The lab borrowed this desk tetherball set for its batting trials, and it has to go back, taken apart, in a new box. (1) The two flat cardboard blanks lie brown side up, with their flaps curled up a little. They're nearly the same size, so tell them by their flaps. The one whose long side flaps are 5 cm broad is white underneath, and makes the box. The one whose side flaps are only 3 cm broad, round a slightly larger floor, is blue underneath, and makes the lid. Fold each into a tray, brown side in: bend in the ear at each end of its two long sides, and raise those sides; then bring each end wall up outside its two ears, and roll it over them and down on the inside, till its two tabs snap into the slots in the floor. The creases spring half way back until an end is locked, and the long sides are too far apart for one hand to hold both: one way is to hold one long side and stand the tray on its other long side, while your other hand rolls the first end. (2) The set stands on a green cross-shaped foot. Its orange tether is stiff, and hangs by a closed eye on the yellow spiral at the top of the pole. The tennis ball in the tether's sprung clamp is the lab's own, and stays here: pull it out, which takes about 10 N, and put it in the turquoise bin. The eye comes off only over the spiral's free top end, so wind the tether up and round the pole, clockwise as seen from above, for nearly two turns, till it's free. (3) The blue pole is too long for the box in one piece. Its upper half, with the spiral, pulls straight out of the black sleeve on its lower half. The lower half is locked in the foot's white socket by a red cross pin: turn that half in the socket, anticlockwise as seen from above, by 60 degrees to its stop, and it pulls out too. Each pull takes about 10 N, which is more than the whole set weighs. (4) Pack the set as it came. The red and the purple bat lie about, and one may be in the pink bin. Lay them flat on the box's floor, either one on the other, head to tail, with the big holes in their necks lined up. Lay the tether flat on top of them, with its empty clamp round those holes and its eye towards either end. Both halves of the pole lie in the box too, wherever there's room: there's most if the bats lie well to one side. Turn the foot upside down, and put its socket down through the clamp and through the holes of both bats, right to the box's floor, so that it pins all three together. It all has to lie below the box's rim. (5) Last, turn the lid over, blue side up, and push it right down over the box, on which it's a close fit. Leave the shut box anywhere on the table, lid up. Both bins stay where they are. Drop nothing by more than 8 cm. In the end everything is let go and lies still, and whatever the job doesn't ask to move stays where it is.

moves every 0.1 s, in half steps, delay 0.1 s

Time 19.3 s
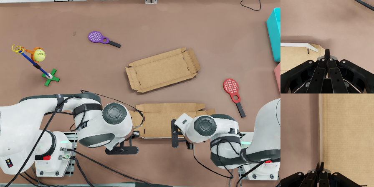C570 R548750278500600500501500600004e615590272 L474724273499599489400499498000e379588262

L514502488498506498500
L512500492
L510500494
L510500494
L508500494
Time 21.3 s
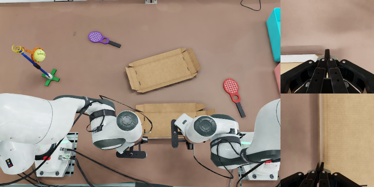C570 R547750278500600500500500600004e615590272 L483742269501599487400501502000e400592273

L508558524
L503534536
L505512554
L507500570
L515494574
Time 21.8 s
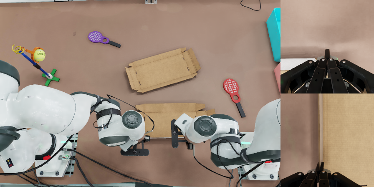C570 R547749278500600500500500600004e615590272 L485751273500599486400501500000e410597280

L523496570
L531500562
L539502555502504504500
L527504540502504504500
L514504528502504504500
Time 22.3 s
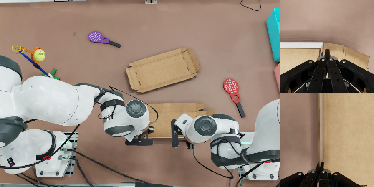C570 R548749278500600500501500600004e615590272 L491750283502599487400502500000e411598283

L492476520502504504500
L474446516504504506500
L467438542496504506500
L463438567488502504500
L463448579484502504500
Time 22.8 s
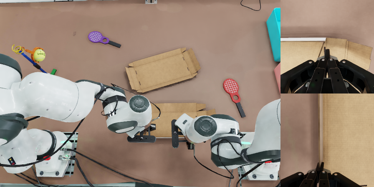C570 R548749278500600500501500600004e615590272 L492747286502599485400502501000e410598285

L465466590480500504500
L471482590476500504500
L477490588472502504500
L485496566478502504500
L491502568476502504500
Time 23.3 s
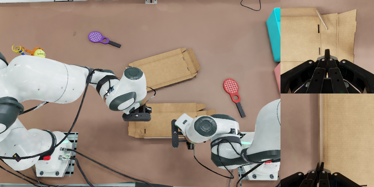C570 R548749278500600500501500600004e615590272 L487742303502596472400502501000e405597290

L493506570474500504500
L491506580470500504500
L491504568474500504500
L491504574474500504500
L491504576472502504500
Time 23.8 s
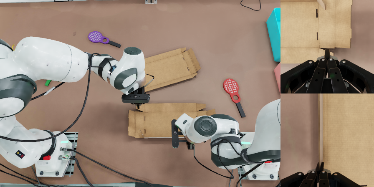C570 R548749278500600500501500600004e615590272 L486743317502591459400502500000e407602301

L491502584470502504500
L491502570474502504500
L493526554480500504500
L491550538482502504500
L490566512488502506500
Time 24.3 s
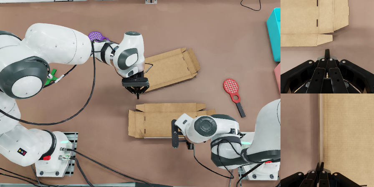C570 R548749278500600500501500600004e615590272 L485745330502584446400502500000e409610313

L490572498492504506500
L488552486496504506500
L488532482
L490512478
L490500474
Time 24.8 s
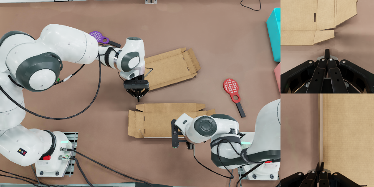C570 R548749278500600500501500600004e615590272 L485756328501581441400502500000e412618319

L486496468
L481498464
L483484462504500504500
L487466464504498504500
L496452466504498506500
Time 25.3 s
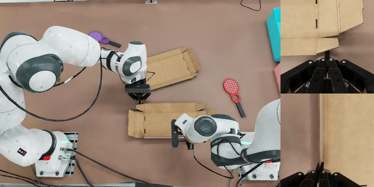C570 R548749278500600500500500600004e615590272 L487756323501581441400503502000e413618319

L504446468504496506500
L516448468504496506500
L524452468504496508500
L514464474502498508500
L504474482502498508500
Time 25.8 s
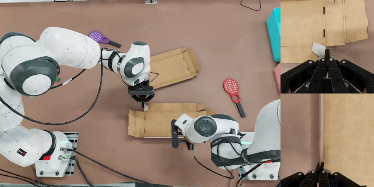C570 R548749278500600500500500600004e615590272 L493750319502582442400503502000e412615316

L478462504500498508500
L454446521500496508500
L428436533500496508500
L405432539500496506500
L396440533500498506500
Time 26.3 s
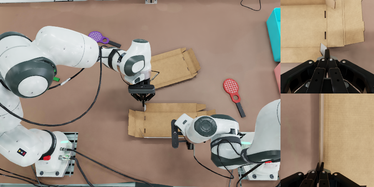C570 R548749278500600500500500600004e615590272 L492745321501582442400503501000e411612314

L408456517
L416466507
L424472499
L428474499
L432474499
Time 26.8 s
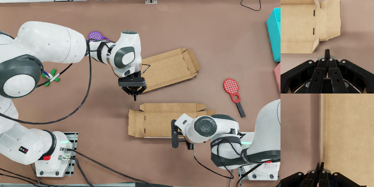C570 R547749278500600500500500600004e615590272 L481740326502582442400502501000e404607312

L436474499
L442474499
L446476497
L448476495
L448478495
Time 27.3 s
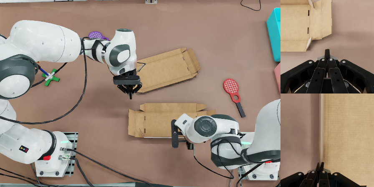C570 R547749278500600500500500600004e615590272 L476738328501582442400502501000e402605310

L448478495
L454480495
L458480493
L464482491
L466484490
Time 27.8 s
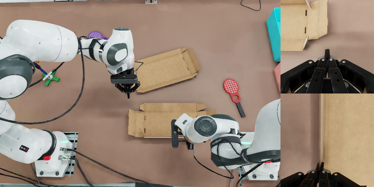C570 R547749278500600500500500600004e615590272 L473737329501582443400502501000e401604309

L466484490
L466484490
L470484494
L480488496
L490494498
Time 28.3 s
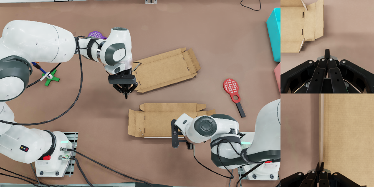C570 R547749278500600500500500600004e615590272 L470736327500582442400501501000e400603308

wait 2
L504504500
L506504502
L506504502
L506504502
L506504502
L506504502
L506504502
L506504502
L506504502
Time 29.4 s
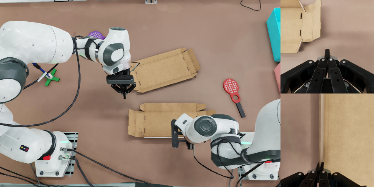C570 R548749278500600500500500600004e615590272 L468735327499582442400500501000e399601306

L506502504
L506500504
L504500504
hold
hold
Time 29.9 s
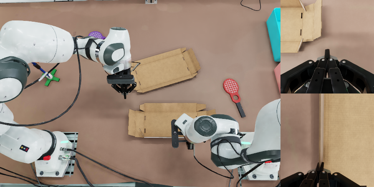C570 R548749278500600500500500600004e615590272 L469735327500582442400500501000e399602307

hold
hold
R500490504492502500496 L500500500500500500536
R500480506484502500496 L500500500500500500536
R500470510478500500496 L500500500500500500533
R500462512476500500496 L500500500500500500520
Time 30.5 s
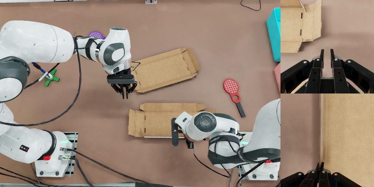C570 R548749279500600495501505600004e615590272 L469735327500582442400500501023e399602307

R500444516468500500496 L500500500500500500506
R500430520460500499496
R500420524452500501496
R498416528448502503496
R498418530446502503496
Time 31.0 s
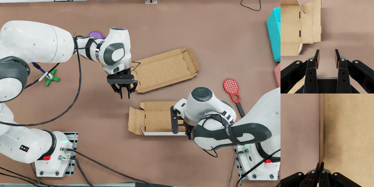C570 R548743284501596471501529596004e618589274 L469735327500582442400500501036e399602307

R496424530446502503496
R492426532446502503496
R490430532446502503496
R485436538444500501496
R483440542442500501496
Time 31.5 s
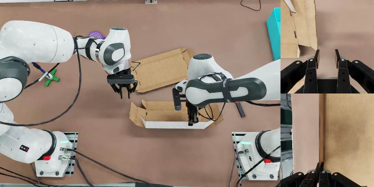C570 R550730292500582442501558582004e619590281 L469735327500582442400500501036e399602307

R481444548442500501496
R479446554442500501496
R479452556444500501496 Le490500508
R479458556446498501496 Le490500508
R479462556450498501496
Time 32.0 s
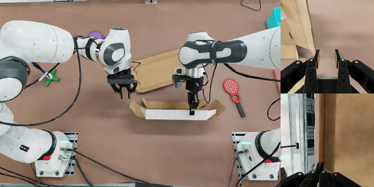C570 R550720303499558418501582558004e610597296 L469735327500581442400501501036e399602307

R481466556452498501496 L496502504
R481468560452498501496 L494504504
R479468562452500501496 L496504502
R479482564448500501496
R477494562446500501496
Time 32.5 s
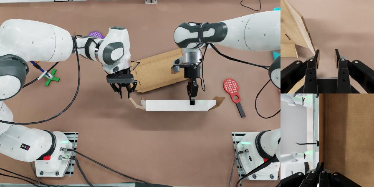C570 R551715313499531405500595531004e602610314 L469735328500581442400501501036e398602308

R477516554448500501496
R475532546450500501496
R476536530464498501496
R478532518476498502496
R478520508488498502496 L472504500492488498500
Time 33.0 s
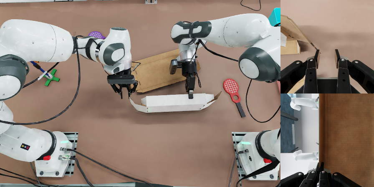C570 R551721321498503400501600503004e597631330 L469735327500581442400500501036e398602308

R480506502 L446506497482476496500
R478512502506498500496 L424510495472466494500
R480520500512498500496 L418508491470462492500e448496517
R480522498514498500496 L430502487474470492500e452496515
R482534498522498498496 L448500483472470490500
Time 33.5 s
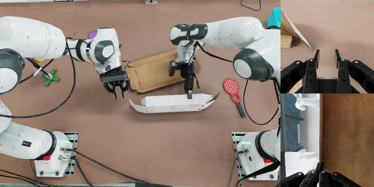C570 R550723322498499400500600499004e596637332 L459738329510576435401500485036e393602311

R482542496528498498496 L466498478470470488500
R484544496528498498496 L480498478474476488500
R486550496532498496496 L498500480478480488500
R488554494532498496496 L512500482482484490500
R490558494532498496496 L520500484484486490500
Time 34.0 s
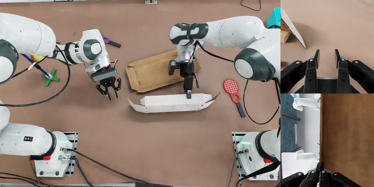C570 R549723322498502400499600502004e596636332 L453740328523566429405499468036e387604316

R492562494532498494496 L522500488486488490500
R492566494532498494496 L522500492486486490500e486516524
R492570494532496494496 L522500498486486490500e482518528
R492572496532496494496 L522498502488486492500
R492572498530496494496 L520498504492488492500
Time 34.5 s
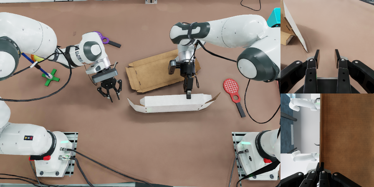C570 R549723322497506400500600506004e596633330 L455741326529560426407499463036e386606319

R492572498528496494496 L518496504494490494500
R492572498528496494496 L518494502496492496500
R492572500528496494496 L516492502498494496500
R492572500528496494496 L514492502498494496500
R492572500528496496496 L510494502
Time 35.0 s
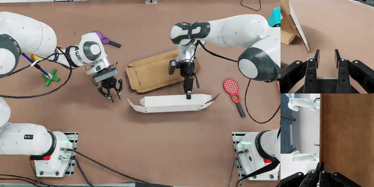C570 R549723321497507400500600507004e596632330 L457742326532558425408499460036e384608321

R492572500528496496496 L504496500
R492572500528496496496
R492572500528496494496
R492572500528496494496
R492572500528496494496
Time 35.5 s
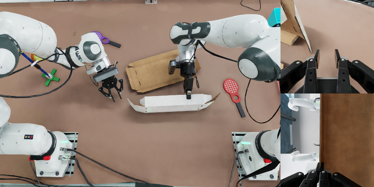C570 R549723321497507400500600507004e596632330 L458741326534557425409500458036e385608321

R492572500528496494496 L506500474504498498500
R492572500528496494496 L517500446508494498500
R492572500528496494496 L527500428510492500500
R492572500528496496496 L527498418514492504500
R492572500528496494496 L535496444512496506500
R492572500528496494496 L542494473510500506500e514486478
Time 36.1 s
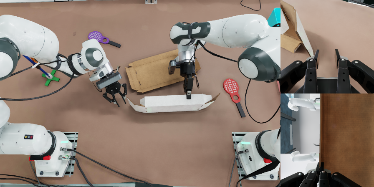C570 R549723321497507400500600507004e596632330 L465742318540557428412502453036e386606319

R492572500526496496496 L554494495508502504500e514502498
R492572500526496494496 L566496507504500504500
R492572500526496494496 L574498511502498504500
R492572500526496494496 L580502509500496504500
R492572500526496496496 L578508507498488502500
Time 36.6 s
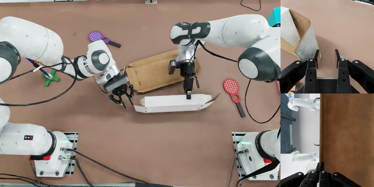C570 R549723321497507400500600507004e596632330 L475740318540561432412504453036e388605317

R492572500526496494496 L574508503496480502500
R492572500526496494496 L568508501496474500500
R492572502528496496496 L568506495496472500500
R492572502528496496496 L550504489496482502500
R492572502528496496496 L532502480496492502500
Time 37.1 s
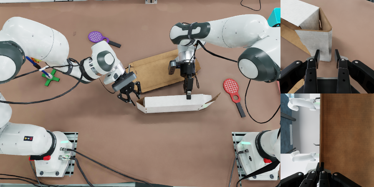C570 R549723321497507400500600507004e596632330 L486740321549561439420506441036e390607319

R492572502528496496496 L516502482496484502500
R492572504528496496496 L508502488496472502500
R492572504526498496496 L500504490496462502500
R492572504526498496496 L486504494498460500500
R492572504526498494496 L478500498500460500500e468478482
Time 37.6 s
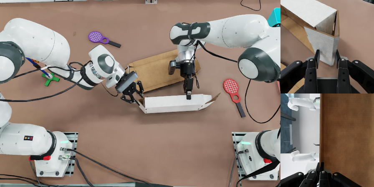C570 R549723321497507400500600507004e596631330 L490741322560559447432504427036e390607319

R492572504526496494496 L474498504502460502500e466476478
R492572504526496494496 L474496502504472502500
R492572504526496494496 L478496498504486504500
R492572504526496494496 L498496492504490504500
R492572504526496494496 L518496488504488502500
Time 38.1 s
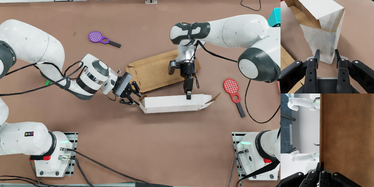C570 R549723321497507400500600507004e596631330 L489741324571558460449504414036e385606319

R492572504526496494496 L524496484504488502500
R492572504526496494496 L528496482504494502500
R492572504526496494496 L528498482
R492572504526498494496 L528498484
R492572504526498494496 L530498486
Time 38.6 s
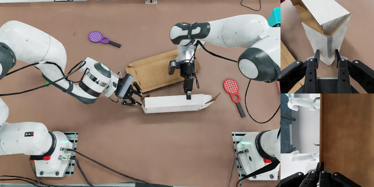C570 R549723321497507400500600507004e596631330 L492741323573559466455504411036e386606318

R492572504526498494496 L534498486
R492572504526498494496 L536498487
R492572504526498494496 L538498487
R492572504526498494496 L536498489
R492572504526498494496 L530498488e504516520
